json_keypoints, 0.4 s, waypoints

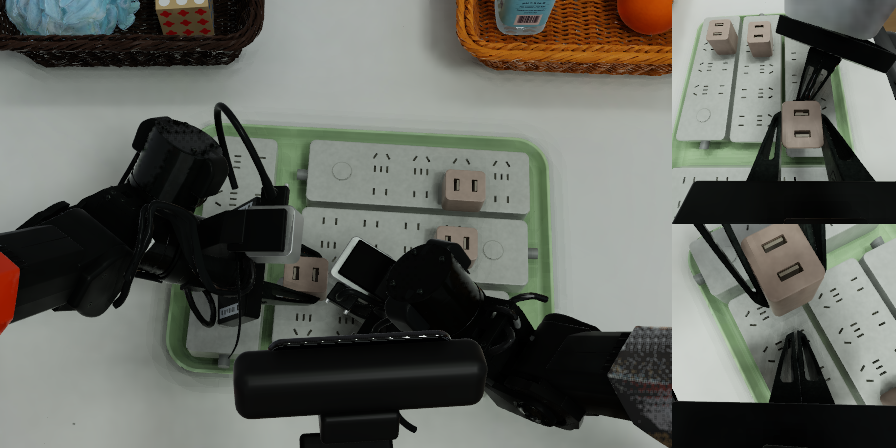R 208 -25 45, 39 61 -69, 84 -54 0, 0. L 224 18 82, -5 -82 -56, -100 7 -1, 33. Camera -8 3 852, 35 -2 -94, -1 -100 1
{"right": {"points": [161.2, -98.6, 127.1, 199.8, -19.8, 44.6, 216.6, -30.6, 44.6]}, "left": {"points": [230.1, 116.7, 149.8, 197.2, 19.7, 81.8, 250.0, 15.9, 82.3]}}

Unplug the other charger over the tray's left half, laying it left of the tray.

{"right": {"points": [160.2, -98.0, 136.2, 197.2, -21.7, 50.7, 214.0, -32.5, 50.6]}, "left": {"points": [219.8, 133.3, 166.2, 214.5, 41.1, 88.9, 234.1, 39.1, 92.6]}}
